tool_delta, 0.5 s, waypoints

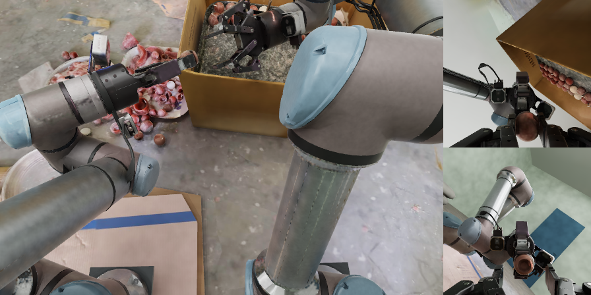R -14 428 394, -83 -13 -54, -31 -70 64, 54. L -68 422 360, 83 14 54, -47 70 53, 30. Camera 900, 0 92 39, 100 -1 0

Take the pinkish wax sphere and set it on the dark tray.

R498500502499501501499 L500498535501500500470
